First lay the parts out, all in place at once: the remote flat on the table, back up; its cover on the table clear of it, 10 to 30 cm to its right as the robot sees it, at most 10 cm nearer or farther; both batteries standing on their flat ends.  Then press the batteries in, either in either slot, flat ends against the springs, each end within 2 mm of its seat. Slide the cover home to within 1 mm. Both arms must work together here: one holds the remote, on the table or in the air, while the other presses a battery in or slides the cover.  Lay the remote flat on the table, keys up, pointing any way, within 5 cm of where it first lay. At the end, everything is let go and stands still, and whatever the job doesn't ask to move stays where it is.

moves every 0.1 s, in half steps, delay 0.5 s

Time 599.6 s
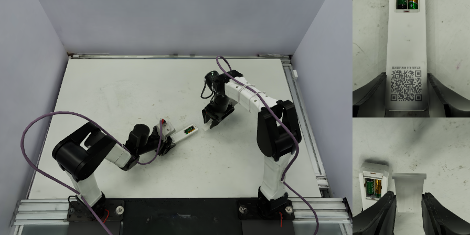C559 R533723374500600502565502424023 L499735362577540549554499416036

R494504504500510502490
R500510504500506502490
R500516504
R502516502
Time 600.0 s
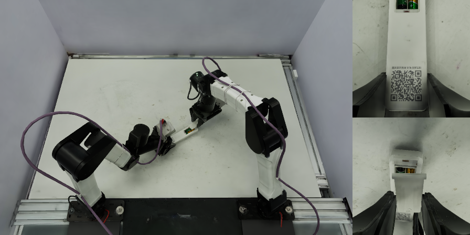C559 R523725376500600502558502419023 L499735362577540549554499416036

R502514502
R500512502
R502512502
R502514504
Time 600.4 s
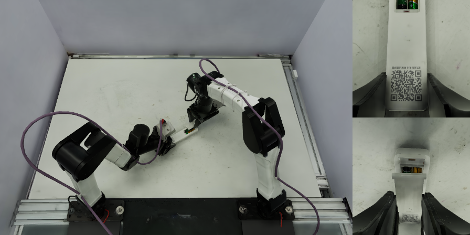C559 R521727376500600502555502417023 L499735362577540549554499416036

R500510504
R500504504
hold
R502496500
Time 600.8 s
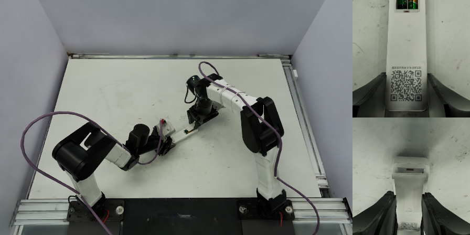C559 R521730375500600502555502417023 L499735362577540549554499416036

R504494500
R504494500
R502494500
R502494500
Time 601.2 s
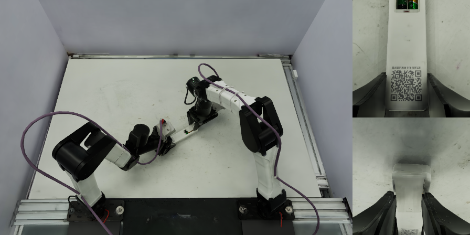C559 R521732376500600502555502417023 L499735362577540549554499416036

R502494500
R502494500
R502494498
R500494498
R500496498
R500496498
R502496500500502500514
R502496500500502500514
R502496500500500500513
R500496498
R500496500
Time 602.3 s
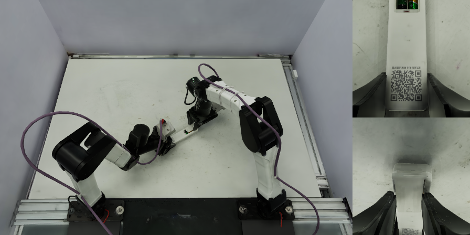C559 R520732376499600502555502416023 L499735362577540549554499416036

R500496500
R500496500
R500496500
R498496502
